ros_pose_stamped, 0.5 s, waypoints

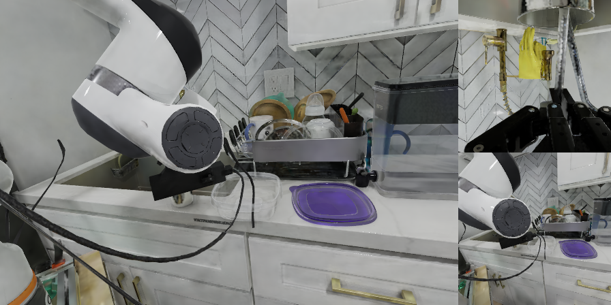R 365 60 420, 23 95 -22, -97 25 3, 9. Camera 184 -480 557, 53 78 -33, 80 -59 -11
pose: {position: {x: 0.3653, y: 0.0601, z: 0.4201}, orientation: {x: -0.472, y: 0.623, z: 0.392, w: 0.485}}
gripper: {position: 0.0086}

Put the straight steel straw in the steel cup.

pose: {position: {x: 0.3647, y: 0.0590, z: 0.4134}, orientation: {x: -0.474, y: 0.621, z: 0.380, w: 0.496}}
gripper: {position: 0.0324}
